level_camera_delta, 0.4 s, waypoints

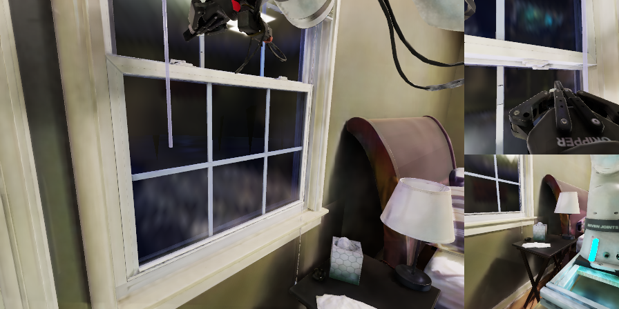R -109 -176 602, -80 41 44, -49 -2 -87, 0. Camera 680, 0 20 98, 100 -1 0

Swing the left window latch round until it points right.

R478503518503499499500
